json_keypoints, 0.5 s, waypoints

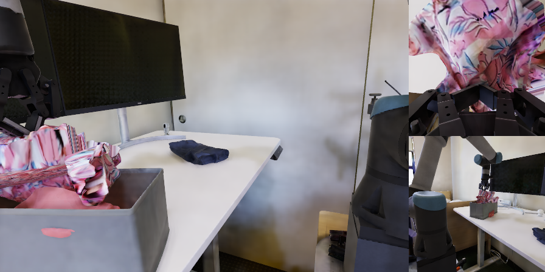R 511 334 221, -14 -2 -99, 12 -99 0, 0. Camera 144 518 284, 43 -87 -23, -90 -43 -5
{"arm": {"points": [527.3, 335.9, 339.8, 509.5, 344.0, 220.9, 511.9, 323.9, 220.9]}}

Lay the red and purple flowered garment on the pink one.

{"arm": {"points": [526.9, 335.1, 335.8, 508.8, 343.0, 217.0, 511.2, 323.1, 217.0]}}
